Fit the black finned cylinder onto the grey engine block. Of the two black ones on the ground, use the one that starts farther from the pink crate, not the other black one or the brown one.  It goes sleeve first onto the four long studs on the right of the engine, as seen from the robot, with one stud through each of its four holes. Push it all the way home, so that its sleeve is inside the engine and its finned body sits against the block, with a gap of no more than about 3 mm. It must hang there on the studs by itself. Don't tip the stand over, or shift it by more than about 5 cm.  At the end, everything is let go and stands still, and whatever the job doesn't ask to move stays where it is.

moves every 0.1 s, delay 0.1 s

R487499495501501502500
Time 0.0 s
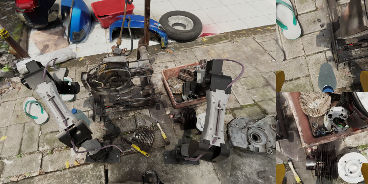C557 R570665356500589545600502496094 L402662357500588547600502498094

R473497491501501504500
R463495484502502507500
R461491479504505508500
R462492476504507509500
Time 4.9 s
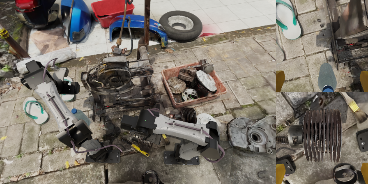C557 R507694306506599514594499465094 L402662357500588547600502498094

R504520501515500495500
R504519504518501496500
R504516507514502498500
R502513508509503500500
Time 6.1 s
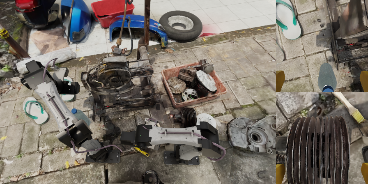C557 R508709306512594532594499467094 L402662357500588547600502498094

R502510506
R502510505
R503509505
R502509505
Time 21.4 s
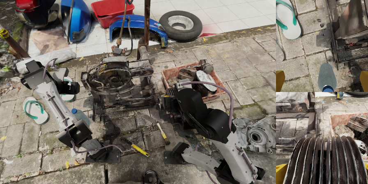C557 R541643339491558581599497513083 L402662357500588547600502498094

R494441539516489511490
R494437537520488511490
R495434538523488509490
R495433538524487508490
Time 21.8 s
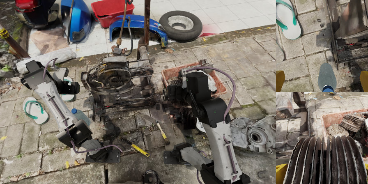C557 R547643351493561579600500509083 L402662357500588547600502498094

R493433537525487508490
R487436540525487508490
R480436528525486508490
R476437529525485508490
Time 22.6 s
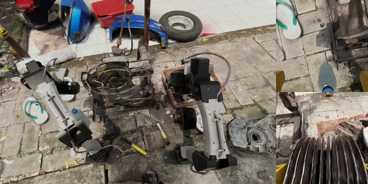C557 R552646367494563577600499508083 L402662357500588547600502498094

R479424502528488509490
R479424502528488509490
R479428501527488508490
R481435510524489507490
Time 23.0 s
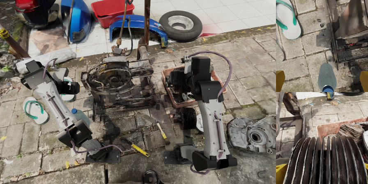C557 R551642368492559580600500510083 L402662357500588547600502498094

R482440510522490507490
R480446517520491507490
R479455521518492506490
R478462523516492506490
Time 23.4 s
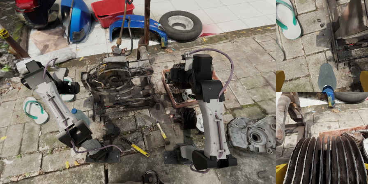C557 R550638371491555583599500511083 L402662357500588547600502498094

R477464521514492506490
R477463516515492506490
R478459512516493507490
R479454510517494507490
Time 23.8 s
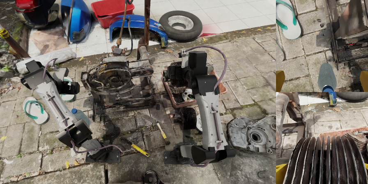C557 R548642376490558581599500512083 L402662357500588547600502498094

R480454510517494507490
R480456511516494507490
R480455511517494507490
R482452509518494507490
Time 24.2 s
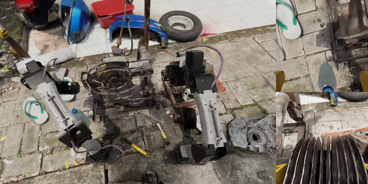C557 R546644379490559580599500512083 L402662357500588547600502498094

R483449506519494508490
R484449503518494508490
R485450502517494507490
R485450502517494507490
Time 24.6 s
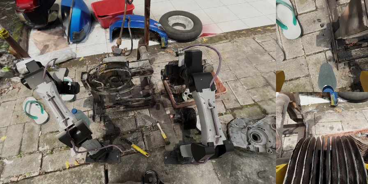C557 R546644379490558581599500512083 L402662357500588547600502498094

R485450502517494507490
R486453502517494507490
R486458502515495507490
R487460501514495506490
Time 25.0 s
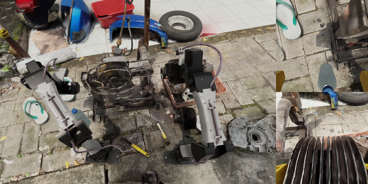C557 R546640380490554583599500512083 L402662357500588547600502498094

R488464500513495505490
R490469500511495505490
R492474499509496504490
R494478498507497503490
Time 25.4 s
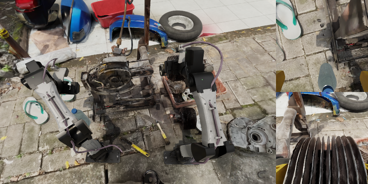C557 R544636381486550586599502515083 L402662357500588547600502498094

R495482498506498503490
R497486499505498502490
R498490499504499502490
R498493498503499501490
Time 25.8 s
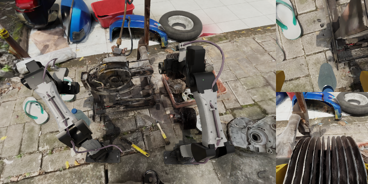C557 R543633381484546587599503516083 L402662357500588547600502498094

R500495497
R500496497
R500496497
R501497497
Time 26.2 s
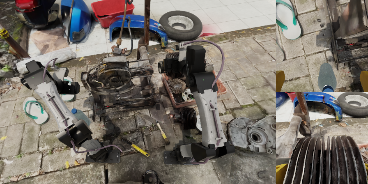C557 R542632381483545588599504517083 L402662357500588547600502498094

R501497497
R498497497
R496497498500500499490
R492497499499499499490
R491497500498500499490
R494497502
R495500506498502498490
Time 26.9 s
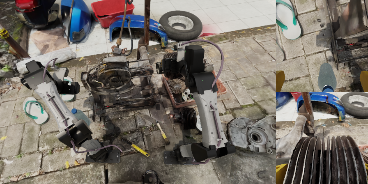C557 R538630379480545587598504521083 L402662357500588547600502498094

R497506510496502497490
R497512512494503497490
R496516515493503497490
R495519518493503496490
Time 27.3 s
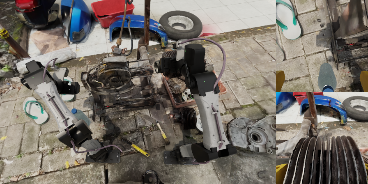C557 R537626377479543588598504521083 L402662357500588547600502498094

R496521519493503497490
R499521518493503497490
R502520516493504497490
R503518515494504497490
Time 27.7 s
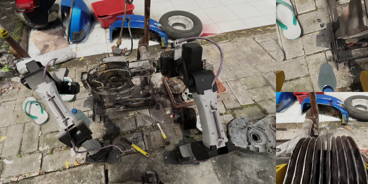C557 R535627378479545587597504522083 L402662357500588547600502498094

R503517515495504497490
R502516515495503497490
R502516513495503497490
R501513509496502498490
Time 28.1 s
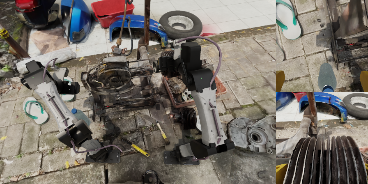C557 R535629381481547586598503520083 L402662357500588547600502498094

R501507503
R501500498
R501497496
R501497496
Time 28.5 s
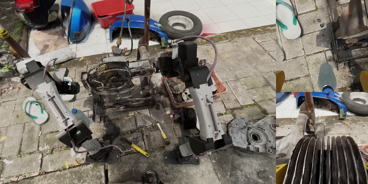C557 R535632382483550585598502519083 L402662357500588547600502498094

R501497496
R501497496
R501497496
R501497496
R501497496
R501496497
R501497497
R501497497
R501497497
R501497497
R501497497
R499497497
R497497496
R493497496
R490497495
R487497495
R487497495
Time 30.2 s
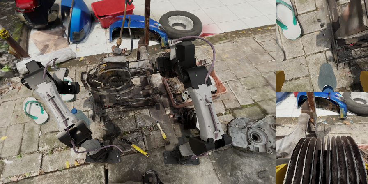C557 R532632382482550585598501520083 L402662357500588547600502498094

R491497496
R494497498
R497497499501503500490
R498497499501504499490
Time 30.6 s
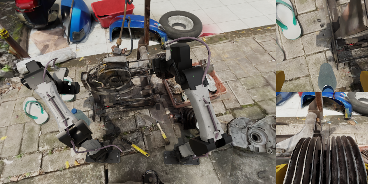C557 R528632380480550584598502522083 L402662357500588547600502498094

R499497500501504499490
R498497500501503499490
R498497501501503500490
R500497502501503500490
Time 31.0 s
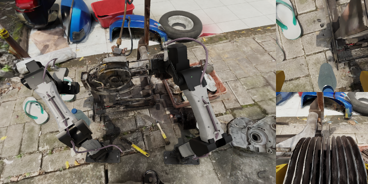C557 R526632379480550584598502521083 L402662357500588547600502498094

R502497503501503499490
R503498503501503499490
R504498503501503499490
R503499503501503499490
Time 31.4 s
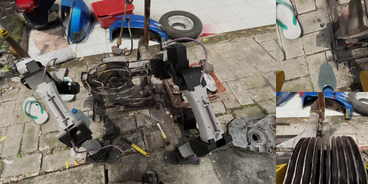C557 R525631379480550585598502521083 L402662357500588547600502498094

R503499503
R503499503
R502499503
R501499503
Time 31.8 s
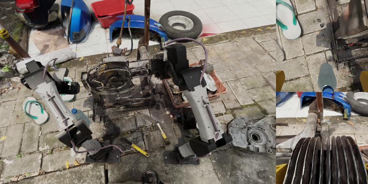C557 R526631379482549585598501519083 L402662357500588547600502498094

R500499502
R499501502
R499502502
R498503502
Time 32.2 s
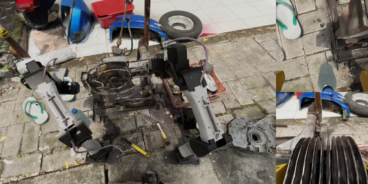C557 R526630379483548586598501519083 L402662357500588547600502498094

R498503502
R497504503
R495506504498500500490
R495506504
R495507504
R494507504
R493508504497501499490
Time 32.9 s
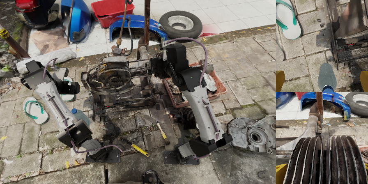C557 R525630379482548586598502519083 L402662357500588547600502498094

R492508504497501498490
R492509504497501498490
R490509504497500499490
R487509504497499499490
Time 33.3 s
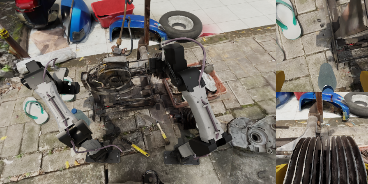C557 R525629378485548587599501517083 L402662357500588547600502498094

R485510504497499500490
R482510503497498500490
R481510503496497500490
R478510503496496501490
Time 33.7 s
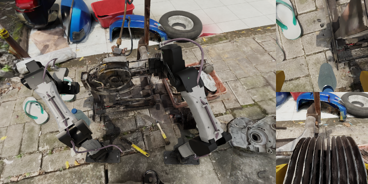C557 R524629378488547587599499514083 L402662357500588547600502498094

R475510503496495501490
R474511503496494502490
R471511502497493502490
R469511502497493502490
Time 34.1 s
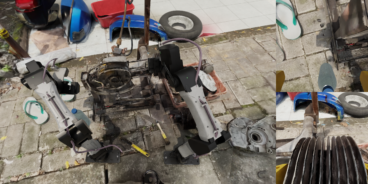C557 R524629378492547588599498511083 L402662357500588547600502498094

R468511502496492502490
R465511502496491503490
R500500500500500500490
hold
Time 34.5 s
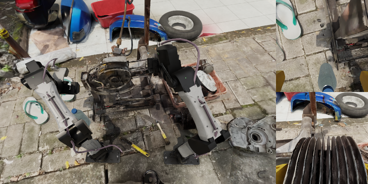C557 R524628378495547588600496508083 L402662357500588547600502498094

R497501500
R497501500
R497501500
R497501500
R497501500
R497501500
R497501500
R497501500
R497501500
R497501500
R497501500
R497501500
R498502501
R500503502499496501490
R501504503498495502490
R501506503497494502490
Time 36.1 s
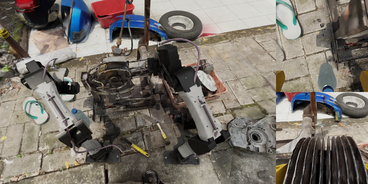C557 R524628378493547588599497510083 L402662357500588547600502498094

R500507503497493502490
R500508504497493502490
R500508503497493501490
R500509503497494501490
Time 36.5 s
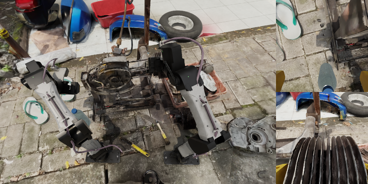C557 R524629379486549586599501515083 L402662357500588547600502498094

R500509502497495501490
R500509502497496500490
R500509502497497500490
R500509501498497499490
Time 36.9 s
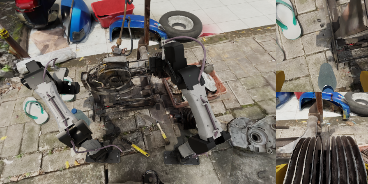C557 R525629379483549586598503517083 L402662357500588547600502498094

R500509501498498499490
R500509501498498499490
R500509501497498499490
R500509501497498499490
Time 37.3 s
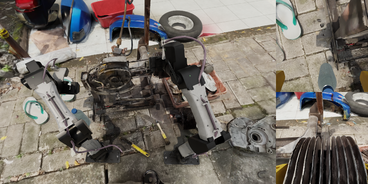C557 R525629380483549586598503518083 L402662357500588547600502498094

R500509501498498499490
R500509501498498499490
R500509501497498499490
R500509501497498500490
R500509501498498500490
R500509501497498499490
R500509501497498499490
R500509501498498499490
R500509501498498499490
R500509501497498499490
R500509501497498499490
R500509501498498500490
R500512502497498499490
R500515503495498499490
R500515503495498499490
R500516503495498498490
R500518503495498498490
R500518503495498498490
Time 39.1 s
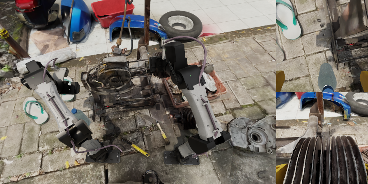C557 R525629380482549585598503519083 L402662357500588547600502498094

R500518503494499498490
R500518503494499498490
R500518503495499498490
R500518504495499498490
R500518504495499498490
R500517503495499498490
R500517503495499498490
R500517503495499497490
R500515503496499497490
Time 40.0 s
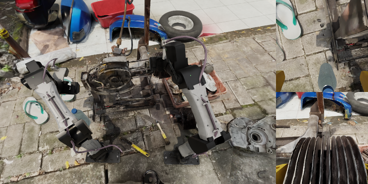C557 R525631380482550584598503519083 L402662357500588547600502498094

R499512502497499498490
R499507502
R499502501
hold
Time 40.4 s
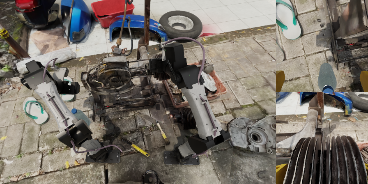C557 R525633380482553583598503519083 L402662357500588547600502498094

hold
R499497500501501500490
R500494500
R500493500502502500490
R501490500503502500490
R502490500503502500490
R502490500503502500490
R502490500503502500490
R502490500503502500490
R502490500503502500490
R502490499503502500490
R502490499503502500490
R502490499503502500490
R502490499503502500490
R502491499503502501490
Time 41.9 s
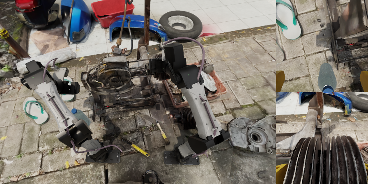C557 R525633380483553583598502519083 L402662357500588547600502498094

R502491500
R502491500
R502492500
R502492500
